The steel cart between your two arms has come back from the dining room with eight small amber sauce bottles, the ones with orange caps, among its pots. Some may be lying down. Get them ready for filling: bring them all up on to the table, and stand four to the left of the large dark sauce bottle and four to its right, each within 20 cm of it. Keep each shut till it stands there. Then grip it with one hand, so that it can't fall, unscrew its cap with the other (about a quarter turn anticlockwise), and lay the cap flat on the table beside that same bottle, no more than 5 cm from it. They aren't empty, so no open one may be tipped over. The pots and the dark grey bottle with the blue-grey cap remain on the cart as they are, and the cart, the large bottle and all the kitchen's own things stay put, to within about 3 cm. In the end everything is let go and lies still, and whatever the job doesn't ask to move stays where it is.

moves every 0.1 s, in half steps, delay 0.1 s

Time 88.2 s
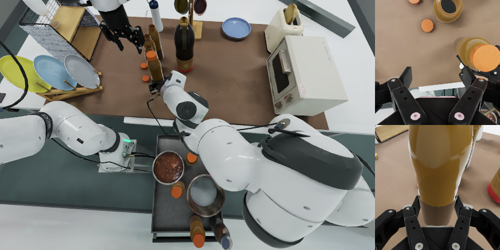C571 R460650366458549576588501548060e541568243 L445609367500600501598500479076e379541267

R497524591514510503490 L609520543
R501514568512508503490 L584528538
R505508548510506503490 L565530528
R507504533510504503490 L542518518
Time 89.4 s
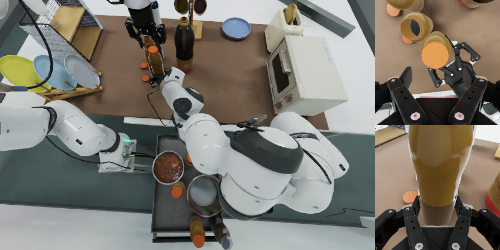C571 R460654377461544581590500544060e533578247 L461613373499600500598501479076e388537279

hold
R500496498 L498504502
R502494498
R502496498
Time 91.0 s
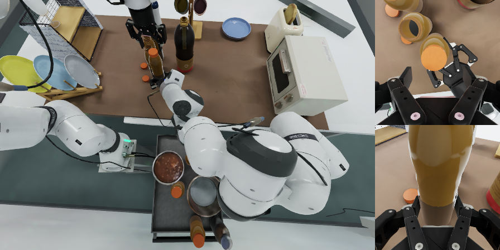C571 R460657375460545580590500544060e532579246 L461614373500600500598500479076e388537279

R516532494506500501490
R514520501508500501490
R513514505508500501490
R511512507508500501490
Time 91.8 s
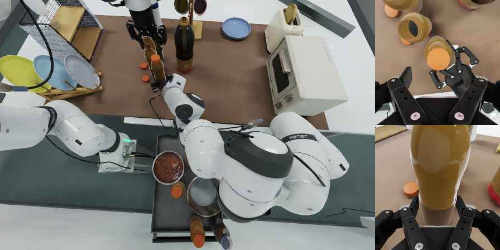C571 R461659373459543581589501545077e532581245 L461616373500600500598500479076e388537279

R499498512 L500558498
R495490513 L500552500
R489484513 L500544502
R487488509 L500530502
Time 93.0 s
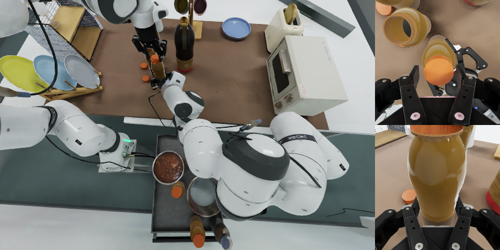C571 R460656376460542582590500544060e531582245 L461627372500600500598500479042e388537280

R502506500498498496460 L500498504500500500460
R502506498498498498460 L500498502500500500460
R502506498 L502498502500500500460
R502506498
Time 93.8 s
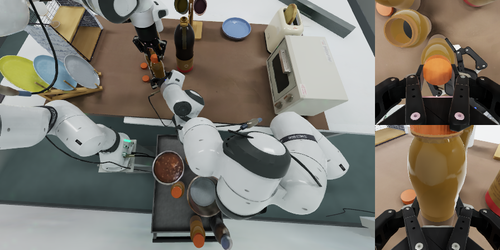C571 R460656377461542582590500544060e531581246 L461627373500600500598500479042e389537280

R499508494 L500496498500470500490
R499508494 L500496498500438500490
R499508494 L500496498500414500490
R499508494 L500496498500394502490
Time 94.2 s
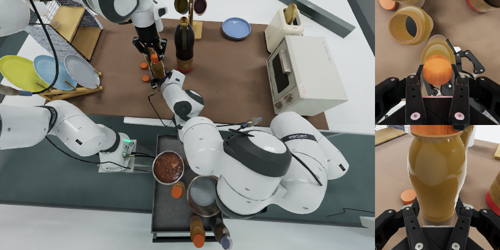C571 R460656377460542581590500544060e531581246 L461627373500600499600500502042e389537280

R501508494 L500496498500382502490
R501508494 L500496498500376502490
R501508494 L498496498500376500490
R501508494 L498496498500382500490
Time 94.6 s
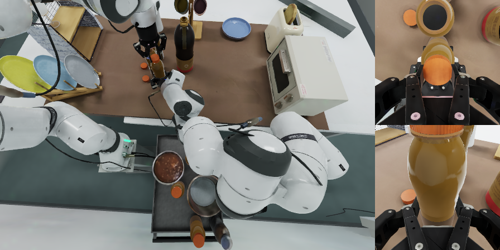C571 R460656377460542581590500544060e531581246 L461627373500600500581500558042e392537279

R501508494 L498496498500388500490
R501508494 L496498496500398502490
R501508494 L496498496500406502490
R501508494 L496498496500414500490
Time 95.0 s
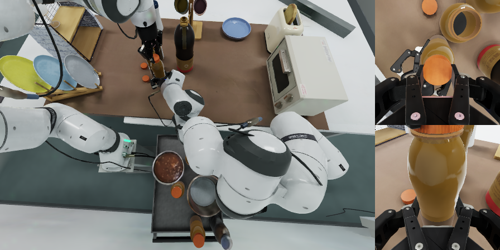C571 R460656377460542581590500544060e531581247 L462627374500600500540500592042e394537277

R501508494 L496498496500418500490
R501508494 L495496494500424500490
R501508494 L495498494500428502490
R501508494e499510488 L495496492500446502490
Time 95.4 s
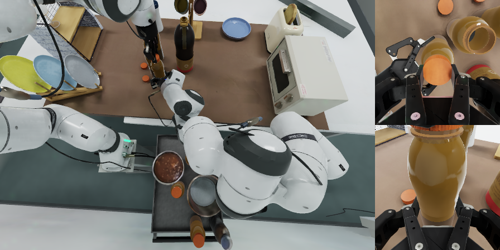C571 R460656377460543581590500544060e531581247 L462626374500600499503501600042e395537277

R499508494e499512486 L493494493500462502490e510504479
R501508494 L495488490500476500490e508504479
R501508492 L495482490500484500490
R501508492 L495478488500490500490
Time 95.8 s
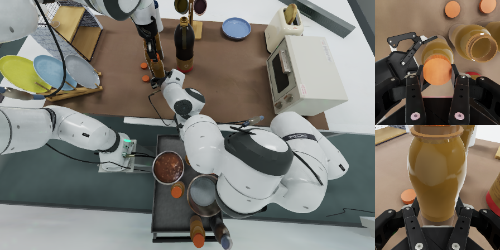C571 R460656377460543581589500545060e531580247 L462626374500600499490501599042e397537276

R501508492 L497472488502492500490
R501508492 L497468488502494500490
R501508492 L497466488502494500490
R501508492 L495470488502494500490
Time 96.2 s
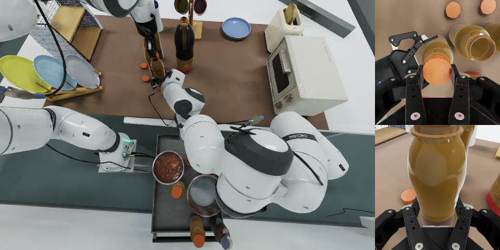C571 R460656377460543581589500545060e531580247 L462623375500600499490501599042e397537276

R501508492 L493476487502494502490
R501508492 L488484485500494502490
R501508492 L486490483500492502490
R501508492 L484492484500492502490
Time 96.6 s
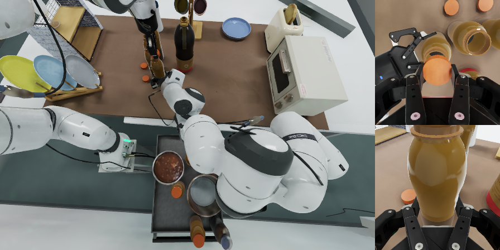C571 R460656377460543581589499545060e531580247 L463621375501600499490501599042e397537276

R501508492 L484492484500492502490
R503508492 L484492485
R503508492 L487492487
R503508492 L491494491
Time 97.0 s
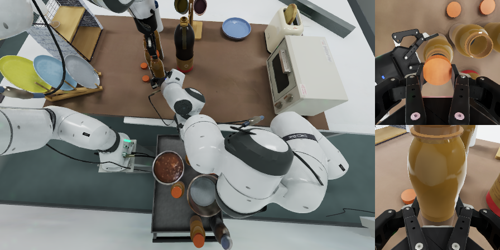C571 R460656377460543581589499545060e531580247 L462620374500600499487501599042e397537275

R503508492 L493500493
R503508492 L496504496
R503508492 L498506498
R503508492 L500504502
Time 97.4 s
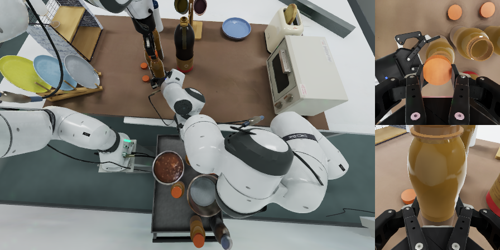C571 R460656377460543581589499545060e531580247 L461620373500600499486501599042e396537273

R503508492 L502502504
R503508492 L505500506
R503508492 L505500506
R503508492 L505500506
R503508492 L505500506
R503508492 L505500506
R503508492 L502500504
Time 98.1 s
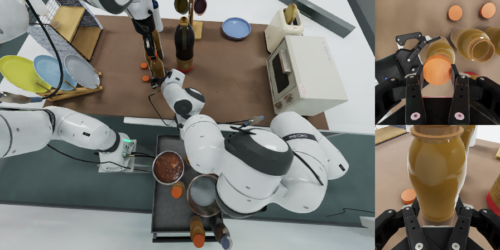C571 R460656377459543581589499545060e531580247 L461620373500600500486500599042e396537273

R503508492
R503508492
R503508492
R503508492500502500527 L491502493
R503508492500502500527 L482502486
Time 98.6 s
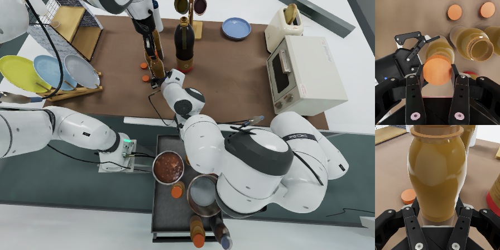C571 R460656377459543580589499545060e531580247 L461620373500600500486500599042e396537272

R508508479500504502527 L454500462500498498490
R517502470500504504520 L426498441502496498490
R536488438500504502508 L410504429504494498490
R555478410498504502500 L403508419504496496490
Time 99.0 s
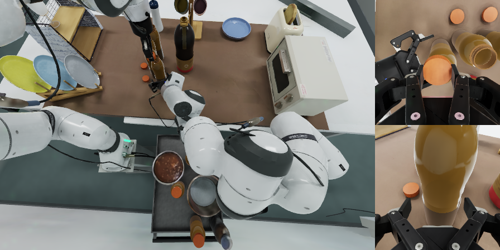C571 R460660373460546579589498546087e534580243 L456621369500600500483500599042e394539267

R575460384490506499500 L422538429504496496490
R593446368481508496500 L440566444504496496490
R605424389473508493500 L464608465506496495490
R612414412467508493500 L480642482505496493490
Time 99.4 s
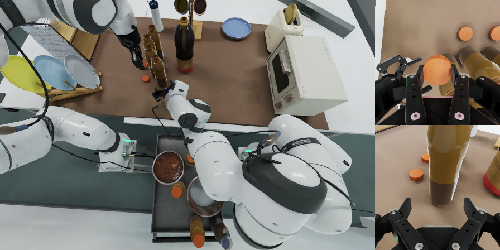C571 R468655356462550578589496546087e545573233 L447628362502600502479499598042e389542257

R597428450469506493500 L489664489504496496490
R578450474471504495500 L495674488504496496490
R549476491480502498500 L504670496e544472574
R528486499488502501500 L514664503e557464607
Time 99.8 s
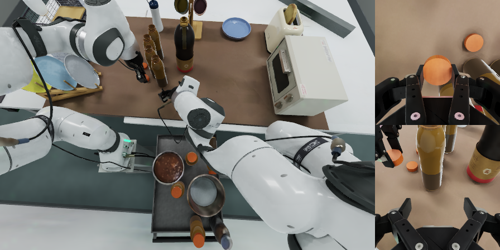C571 R479645350466561572589498545087e561559229 L445652361505600506475495597042e391541259

R516492502 L517634506
R512490503 L517610508494504503490
R510488503 L515578509494504501490
R510486503 L513558507494504501490
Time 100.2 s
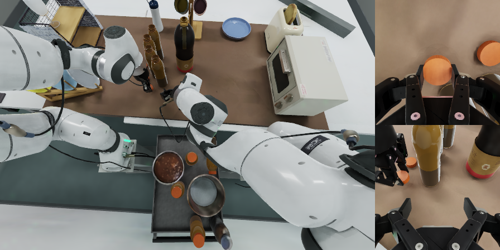C571 R480646350466563570589499545087e564555232 L446670361505600506474495596042e397538270

R508486503 L510534503
R508490501 L508518501
R504494502 L508508501
R502496502 L508502503
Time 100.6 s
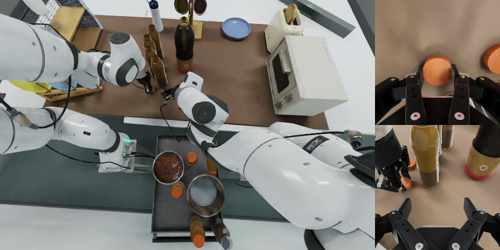C571 R481644350466563570590500544087e565555231 L446674361505600505474496596042e399537276

L508502503
L508502503
L508504503
L506504501
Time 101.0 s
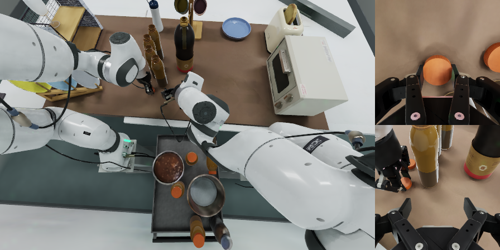C571 R481644350466562570590500544087e565555231 L447673361505600505475496597042e399537277

L504504502
L502504502
hold
hold
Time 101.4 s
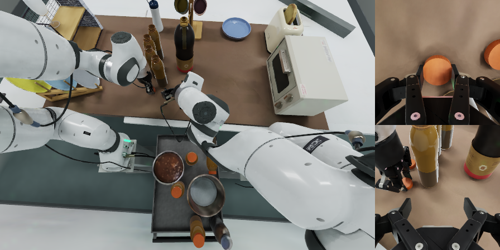C571 R481644350466562570590500544087e565555231 L447674362505600504476497597042e400537278

hold
hold
hold
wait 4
R499498486502494500488 L498498498500500500520
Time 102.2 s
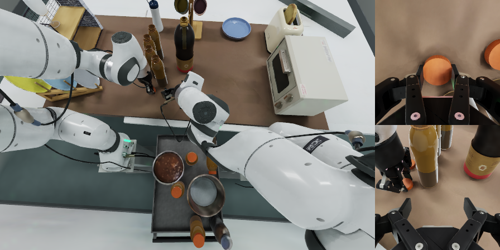C571 R482644350466562570590500544087e566555231 L447674362505600504476497597042e400537278

R497498472500490498488 L498498498500500500520
R493494430498474498490 L498484496500500500520
R495490396494462499500 L496470496500500500513
R497492354490450497500 L498450484
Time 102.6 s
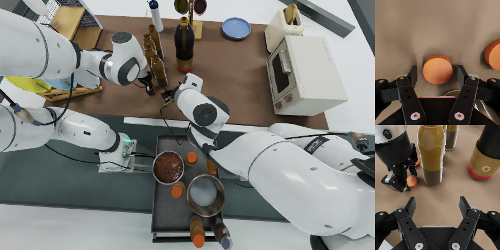C571 R479641344461561569586497551076e572553230 L447674362505600503476498597062e400537277

R500502321483440494500 L500432476
R502516305477436488500 L508424441
R508528300474434485500 L519424410
R514540304474438479500 L541424385504510504500
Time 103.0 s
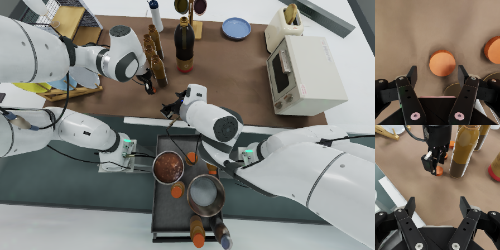C571 R478634318445564553568498573076e594547231 L449666357505600501477500597062e396539269

R519544307477440474500 L553426372505516510500
R525542312481444470500 L568436401506534519525
R530538316485448467500 L582444433505548526525e502506484
R536534321486452465500 L591456483505562534524e547482545
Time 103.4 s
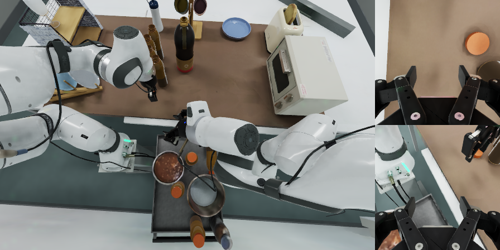C571 R479636288441575529544501590076e614542241 L459657341498600502493498600078e392542258

R543526327490456465500 L594468519504572540510
R547516332492460463500 L597482548504580544500
R549512334494464462500 L597496566503582546500
R554512338494468460500 L597504581507582546500
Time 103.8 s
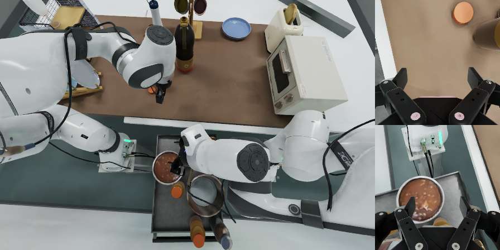C571 R485637260450586512524501597076e624542247 L471650344480597514533493594087e398540265

R556514340496470458500 L593508585510582543500
R560518341498474456500 L590508589516582539500
R560520343497476454500 L584506592520584536500
R562524343497482450500 L578504595527584531500
